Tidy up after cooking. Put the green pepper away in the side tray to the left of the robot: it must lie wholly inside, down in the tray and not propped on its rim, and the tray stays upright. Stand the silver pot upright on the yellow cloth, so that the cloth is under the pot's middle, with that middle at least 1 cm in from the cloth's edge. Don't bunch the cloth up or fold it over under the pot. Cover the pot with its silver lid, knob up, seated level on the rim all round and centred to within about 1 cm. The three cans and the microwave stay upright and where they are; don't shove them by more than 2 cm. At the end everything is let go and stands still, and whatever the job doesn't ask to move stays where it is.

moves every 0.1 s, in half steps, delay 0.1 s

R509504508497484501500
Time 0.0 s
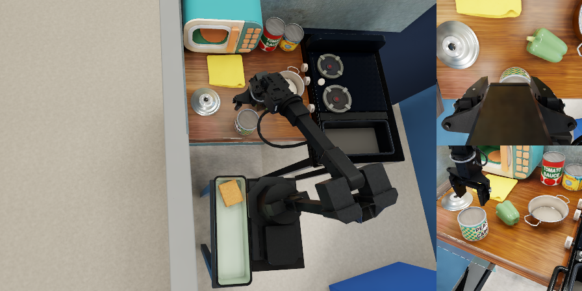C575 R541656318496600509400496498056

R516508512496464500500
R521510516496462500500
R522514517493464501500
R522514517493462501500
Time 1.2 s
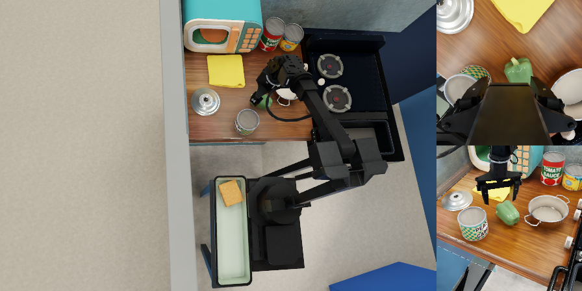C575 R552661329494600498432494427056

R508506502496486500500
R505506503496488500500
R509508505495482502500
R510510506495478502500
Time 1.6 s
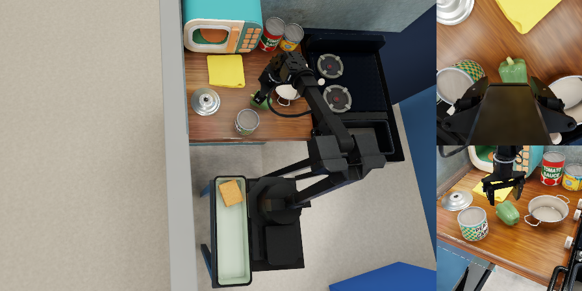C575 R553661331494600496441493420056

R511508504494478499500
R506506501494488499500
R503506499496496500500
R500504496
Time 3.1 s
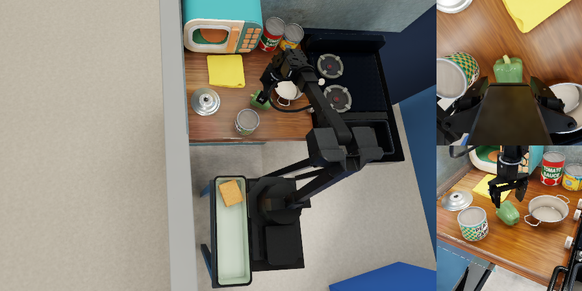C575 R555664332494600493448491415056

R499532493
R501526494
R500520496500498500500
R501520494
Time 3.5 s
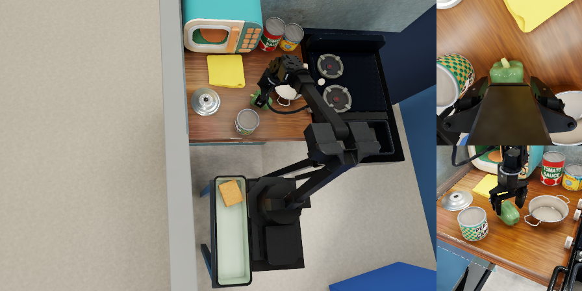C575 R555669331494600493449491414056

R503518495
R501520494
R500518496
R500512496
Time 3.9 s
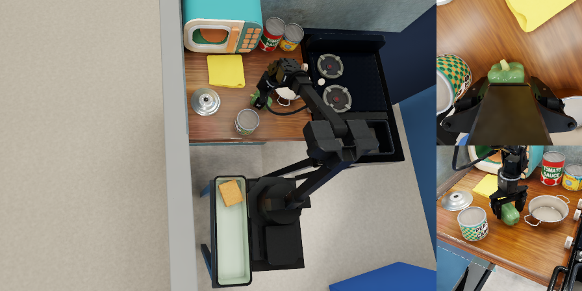C575 R555672331494600493450491414056

R500506496
R501504498
hold
R501504498
R500504496
hold
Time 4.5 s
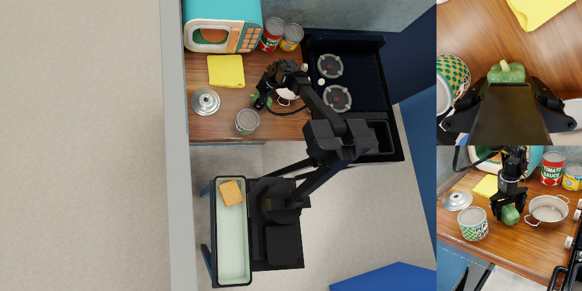C575 R555673331494600492450491414056

hold
hold
hold
R500500500500498500460
R500500500500498500460
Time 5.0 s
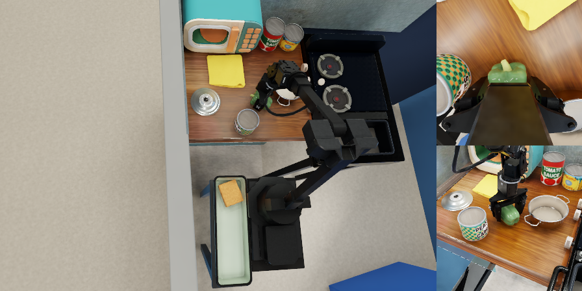C575 R555673330494600492450490414044

R500500500500500500460
R500500500500500500460
R500500500500500500460
hold
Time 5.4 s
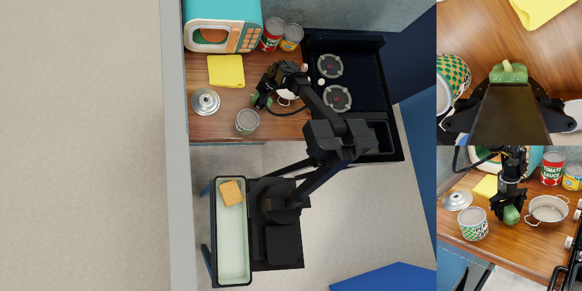C575 R555673330494600492450490414044

hold
R500470496
R500440491
R494414478
R489396471506500497490
R475422459507498492490
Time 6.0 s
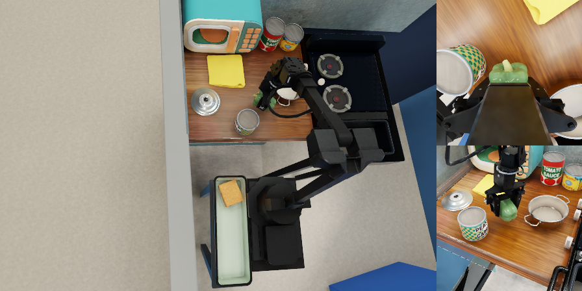C575 R555664326494599489450487414044

R467456449506496490490
R461478439502494492490
R462484437502494492490
R461490435501494489490
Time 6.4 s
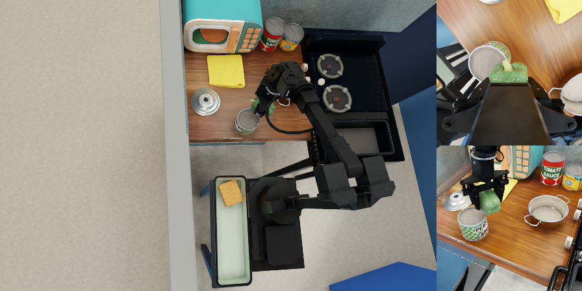C575 R549656316499600491449492414044

R458494435501494489490
R461498435503494490490
R465502435503492490490
R465504435503492490490
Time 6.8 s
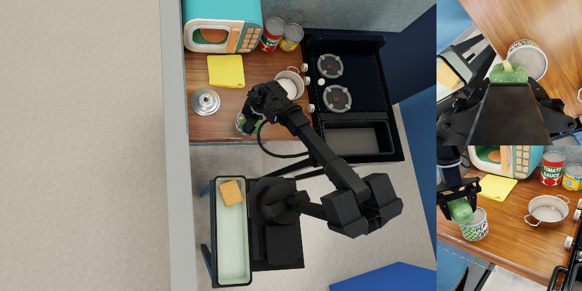C575 R541656303506599491449495414044

R470510435503494490490
R473518434503492490490
R474520435503492490490
R475524438503492490490
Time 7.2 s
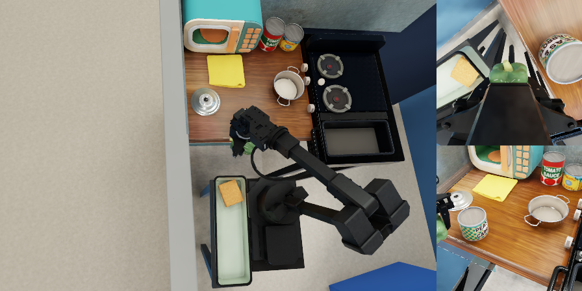C575 R536659290514599490450499414044

R480530438502492492490
R482534437500492491490
R485532437503492490490
R486532435502492492490
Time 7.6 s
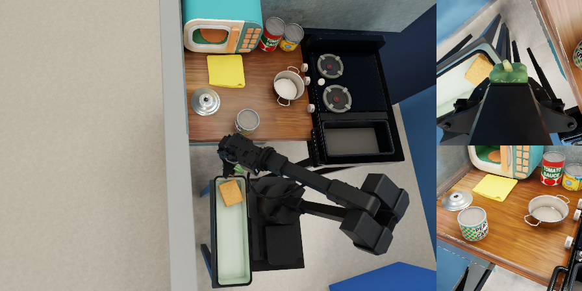C575 R531665277519598493451503413044

R489532434502492492490
R493526430506492494490
R498518426506492497490
R498514426508490498490
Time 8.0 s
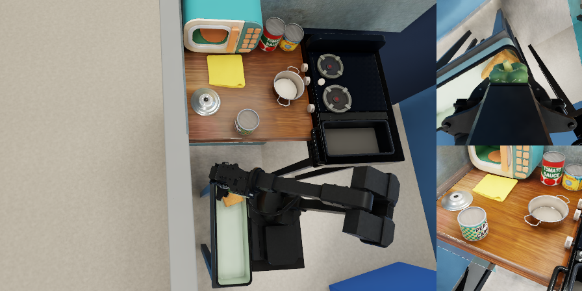C575 R529671262524597497453509412044

R503508426511492501490
R508504424510492503490
R510502425509490505490
R512506424506490515490
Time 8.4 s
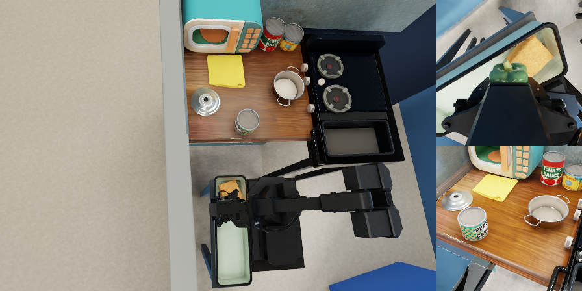C575 R530673250524597504454515413044

R519510426502492522490
R520508436500492521490
R512526458496492519490
R506540481493492517490
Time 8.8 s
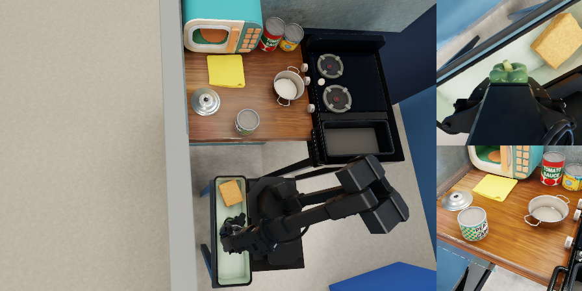C575 R532676235508600504453507412044

R508540493494496510490
R506532497496498507490
R505526496497498505490
R504522497500498504490
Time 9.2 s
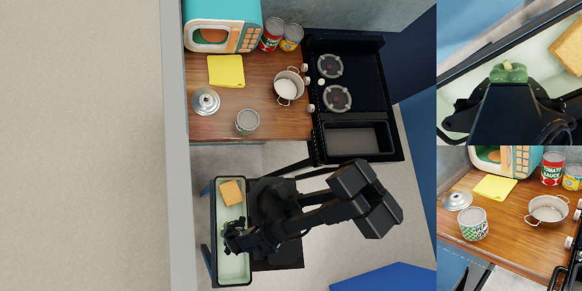C575 R533682234501600500454500411044

R503518499
R503516499
R503516502
R502516501
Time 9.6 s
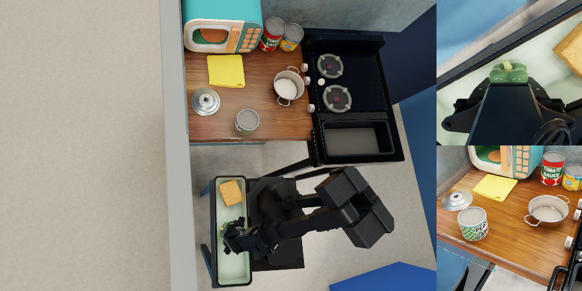C575 R533686233499600499454499411044

R502514501
R502508501
R502504501
hold
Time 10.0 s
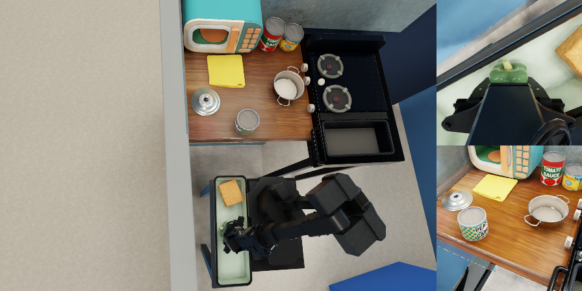C575 R533688234499600500454500411044

hold
hold
hold
R503500499500498500514
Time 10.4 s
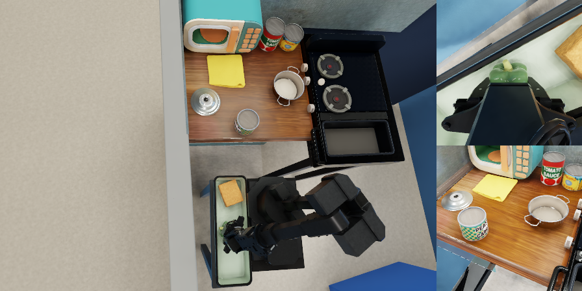C575 R533688234499600500454500411044

R501500498499500502511
R501500498500500500509
hold
hold
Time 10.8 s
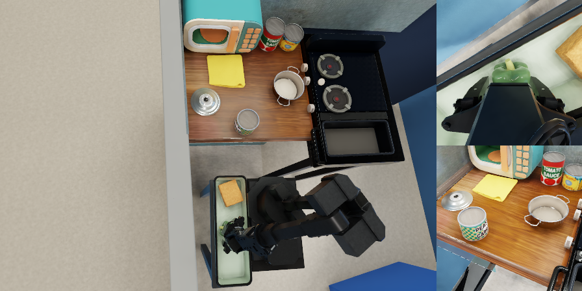C575 R533688234499600500454499411054

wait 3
R501466503
R499434502
R488434514499512493500
R482448531504522481500
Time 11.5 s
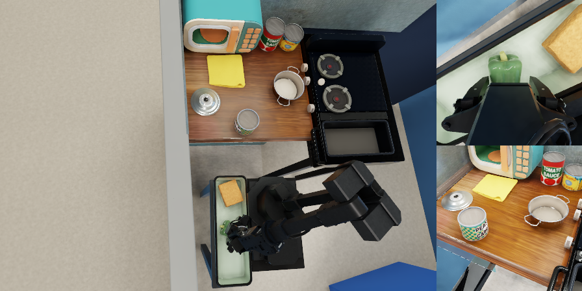C575 R535680236506600504455506411054

R481470547507532479500
R482484552506534481500
R487490559504538484500
R489492565502542488500
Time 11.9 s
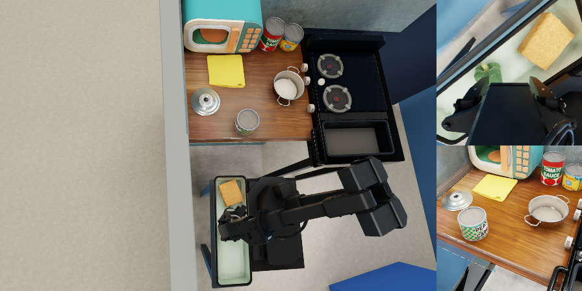C575 R533676244519598505440516421054

R490492568499542493500
R493494570497542496500
R498488572499542497500
R502482574502542497500
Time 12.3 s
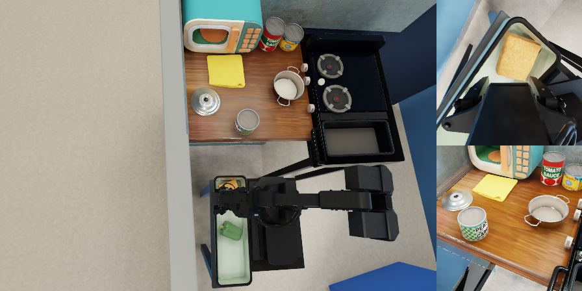C575 R532674259525597498420519443054

R500486553500528500500
R506478551502522501500
R512466560504524500500
R513462567505526503500
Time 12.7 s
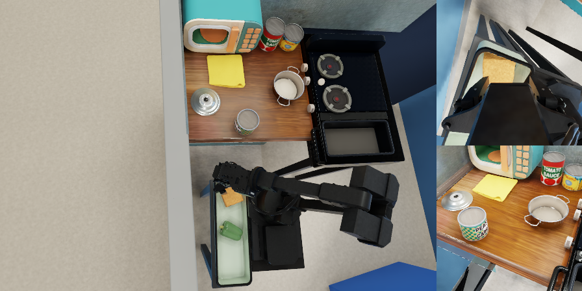C575 R534670269528596493412522457054

R507474545504516505500
R514464556505520503500
R525444583508526502500
R527452591510530503500
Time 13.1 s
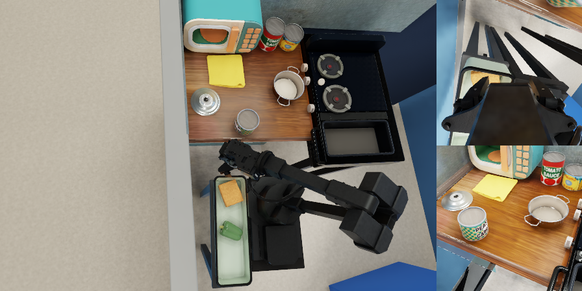C575 R537663281526596492408523469054

R527470579508526502500
R529478571506524501500
R521486548504516500500
R524494548503516499500
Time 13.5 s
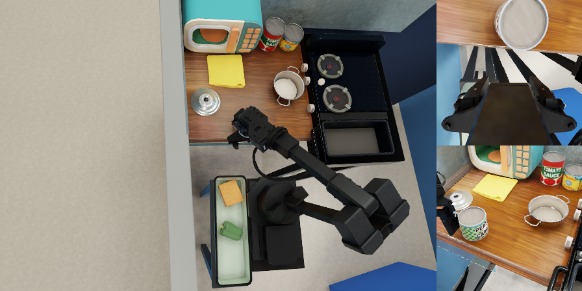C575 R541658294522597494404521483054

R529498560503518499500
R533500571504522500500
R523502549503514499500
R525502550503514499500
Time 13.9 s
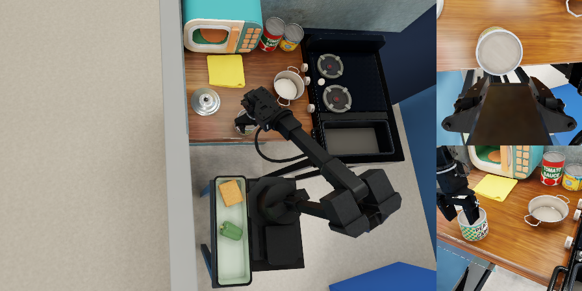C575 R546657304523597493403522494054

R528502561504516500500
R535502572506520501500
R526502551504514500500
R525504550503514499500
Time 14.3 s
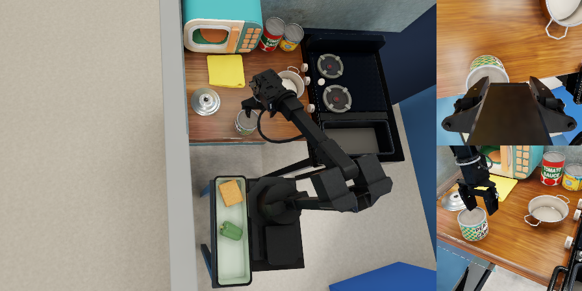C575 R551658316522597493403522506054

R529504562504518500500
R536504571505520498500
R528502548503514499500
R526504547503514499500
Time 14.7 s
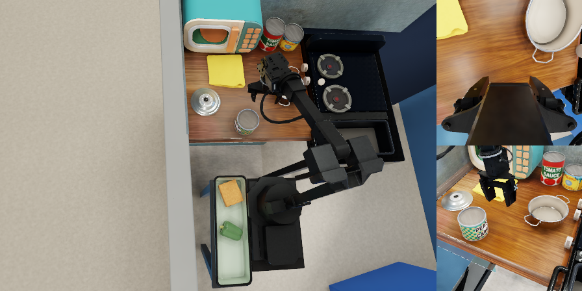C575 R555658327521598494404521516054

R530502561504518500500
R533504564503520499500
R529504546501514498500
R524512534500512500500
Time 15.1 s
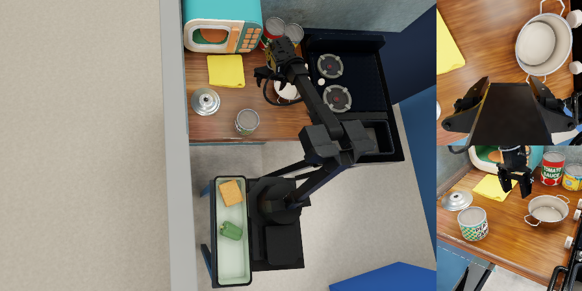C575 R560659338520598495405521524054

R523516529501510498500
R521516523501510498500
R518514521503508499500
R517508519503506499500
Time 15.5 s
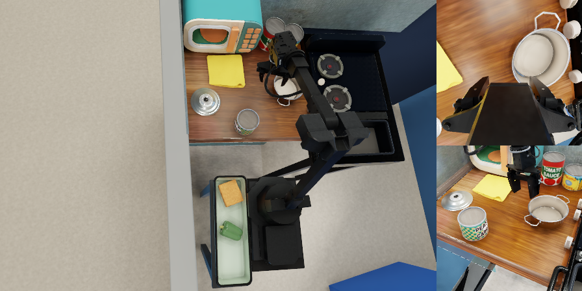C575 R562662342520598493407521529054

R516508516500506500500
R515506515502506501500
R515506515503506499500
R515508515503508499500
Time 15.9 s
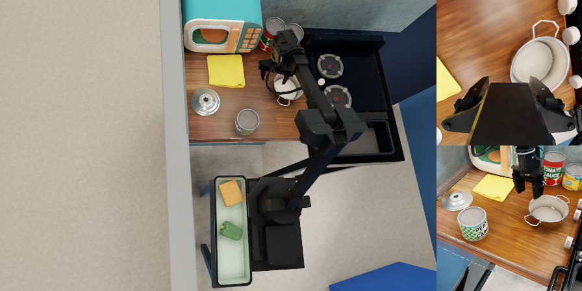C575 R564663344520598493407521531054

R513506514502506501500
R511504509
R509498505
R507498504
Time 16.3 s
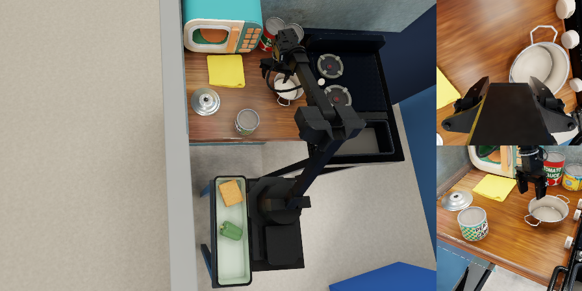C575 R565664346520598493408521533054

R507500504
R507500504
R503500504
hold
hold
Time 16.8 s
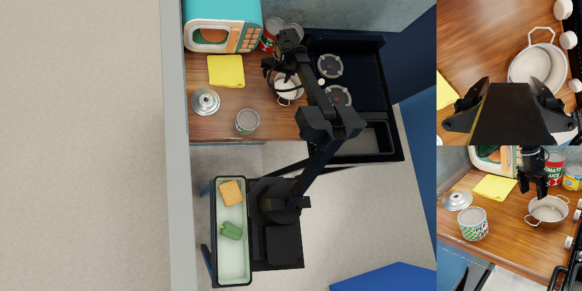C575 R566664346520598493408521534054

hold
hold
R504514500500500500477
R506524501501500498477
R506528497498502499488
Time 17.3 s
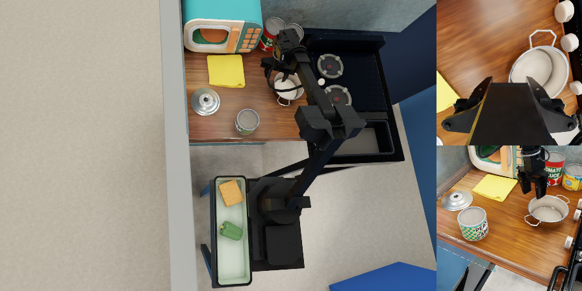C575 R566666347519598495408520534032

R504526493
R504522493
R504522493
R506520494
